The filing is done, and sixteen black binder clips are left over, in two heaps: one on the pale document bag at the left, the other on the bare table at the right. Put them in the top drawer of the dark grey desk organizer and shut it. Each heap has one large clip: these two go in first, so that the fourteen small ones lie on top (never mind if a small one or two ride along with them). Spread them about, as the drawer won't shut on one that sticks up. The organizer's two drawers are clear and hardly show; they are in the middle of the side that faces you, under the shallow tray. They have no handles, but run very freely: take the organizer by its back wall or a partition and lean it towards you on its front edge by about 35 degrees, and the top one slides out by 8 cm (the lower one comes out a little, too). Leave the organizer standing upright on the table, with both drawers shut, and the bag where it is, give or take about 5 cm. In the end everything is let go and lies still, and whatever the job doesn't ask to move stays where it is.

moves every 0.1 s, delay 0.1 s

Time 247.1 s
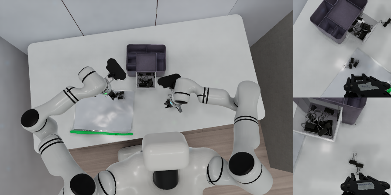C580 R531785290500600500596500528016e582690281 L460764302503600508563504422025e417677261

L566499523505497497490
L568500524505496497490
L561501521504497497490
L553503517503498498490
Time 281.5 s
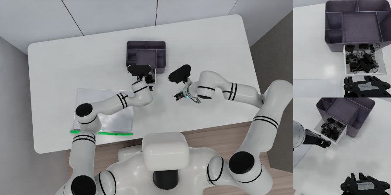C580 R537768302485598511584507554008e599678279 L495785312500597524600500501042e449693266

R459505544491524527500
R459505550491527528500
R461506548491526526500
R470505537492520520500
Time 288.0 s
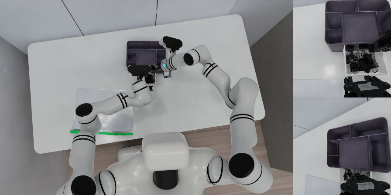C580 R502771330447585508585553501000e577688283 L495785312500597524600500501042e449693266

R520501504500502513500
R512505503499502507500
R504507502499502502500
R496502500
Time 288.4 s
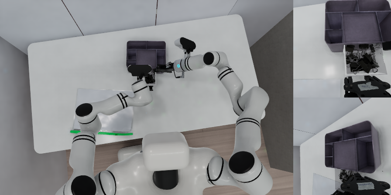C580 R509772331436577508577564500000e585693278 L495785312500597524600500501042e449693266

R498500501
R498500502
R497502502
R496502501
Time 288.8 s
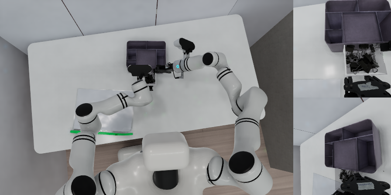C580 R508773331436576508577564500000e584694278 L495785312500597524600500501042e449693266

R496502501
R496502501
R497502502
R497503501
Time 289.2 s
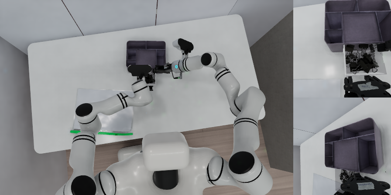C580 R506774331436576508576564500000e583694278 L495785312500597524600500501042e449693266

R497504501
R499504500
R501504499
R502504499
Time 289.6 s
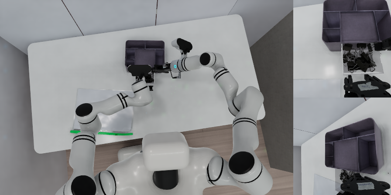C580 R505774331435576509576565500000e581695278 L495785312500597524600500501042e449693266

R502503499
R502503499
R502503499
R502503499
R502503499
R502503499
R502503499
R502503499
R502503499
R502503499
R501502498
R499501498
R499501497
R499501496
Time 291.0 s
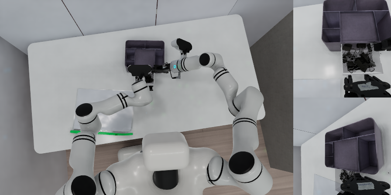C580 R505774331435576509576565500000e581695278 L495785312500597524600500501042e449693266

R498502497500500499500
R498502499500500498500
R497502499500500496500
R496502499500500495500
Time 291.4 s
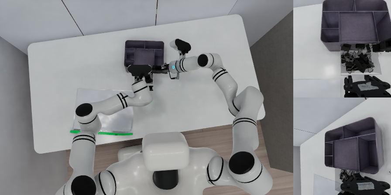C580 R503774331437577509577563499000e581695278 L495785312500597524600500501042e449693266

R498502499501499497500
R500502499
R502502499
R502502499
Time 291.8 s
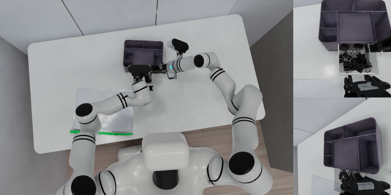C580 R502774331439579510579561499000e580694279 L495785312500597524600500501042e448693266

R502502499
R502502499
R502502499
R502502499
R502502499
R502502499
R502502499
R502502499
R502502499
R502502499 L491498492500500496500
R502502499 L482495484501500491500
R502502499 L464496488501499488500
R502502499 L455495495501500486500
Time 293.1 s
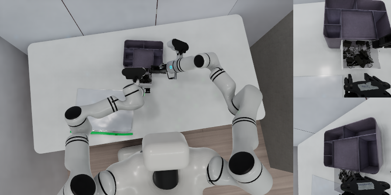C580 R502774331439579510579561499000e580694279 L491784309509596525600491499042e437694262

R502502499 L448495502502498486500
R502502499 L447495506502497485500
R502502499 L458496515501497487500
R502502499 L467497526501497489500
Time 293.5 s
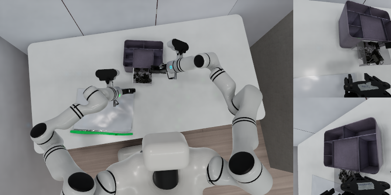C580 R502774331439579510579561499000e580694279 L474781309530592527595470497042e415693249

R502502499 L489496539502498487500
R502502499 L499498547502496486500
R502502499 L507499539501497488500
R502502499 L507501527500498490500
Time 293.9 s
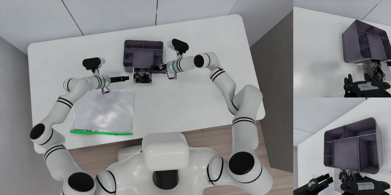C580 R502774331439579510579561499000e580694279 L470779325546583530588453496042e416693250

R502502499 L508502514499499495500
R502502499 L507503506
R502502499 L509502502
R502502499 L508502502
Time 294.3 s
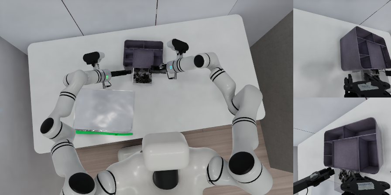C580 R502774331439579510579561499000e580694279 L473780331551580531585447497042e423695255

R502502499 L505501501
R502502499 L502501500
R502502499
R502502499
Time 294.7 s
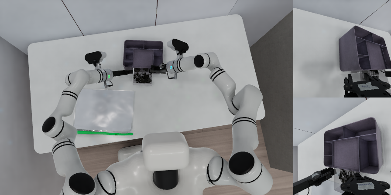C580 R502774331439579510579561499000e581694279 L475780331551580531585447497042e424695256

R502502499
R502502499
R502502499
R502502499
R502502499
R502502499
R502502499
R502502499
R502502499
R500502499500501499500
R499502499500503499500
R498502499
R498502499
R498502499
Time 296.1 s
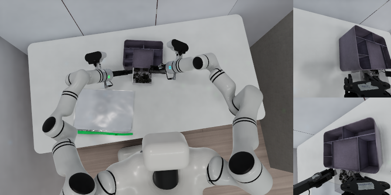C580 R502774331440579511579561497000e581694279 L474780331551581531585448497042e424695256

R497502499
R497502499
R498502498
R499502498
